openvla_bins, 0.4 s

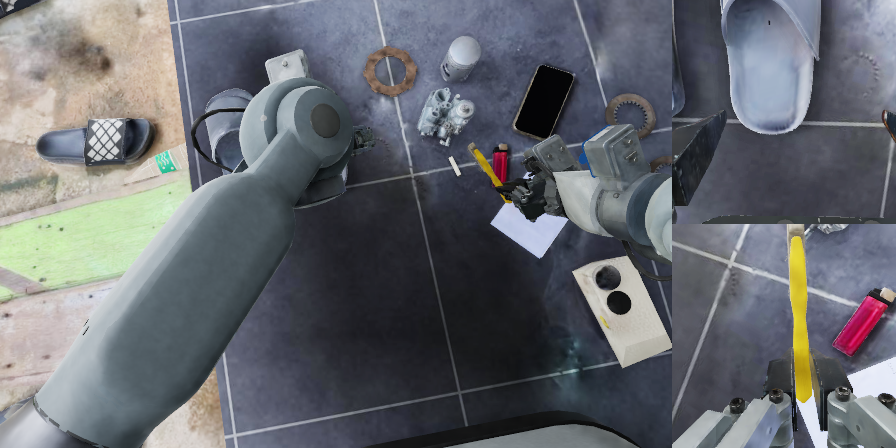R 274 -60 617, -21 -18 96, 84 -54 8, 11. L -9 -117 614, 8 -14 99, 96 -26 -12, 96. Camera 714, -1 -14 -99

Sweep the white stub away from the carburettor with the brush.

125 119 163 119 131 138 0 123 115 140 125 107 138 252
